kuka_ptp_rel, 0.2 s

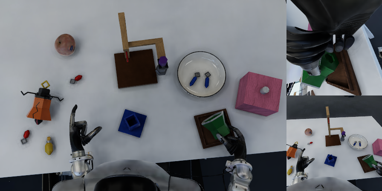R joints 50 -42 -26 -10 40 16 11, 176 -315 47, 69 68 -27, -52 71 48, 53, tips -16 -64 139, -16 -131 135, 0 -77 86, 15 -79 83, 27 -83 74. L joints 46 1 -8 -22 0 -15 5, 217 131 113, 69 -70 17, 72 69 -8, 90, tips -10 46 135, -15 156 122, 6 81 79, 21 83 75, 35 84 71. Camera 69 -38 956, 26 0 -97, -1 -100 0

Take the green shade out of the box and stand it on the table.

R: PTP_REL {A1 3.21, A2 -1.56, A3 -4.23, A4 -4.84, A5 3.58, A6 3.88, A7 -0.56}
R: GRIP(43.5)
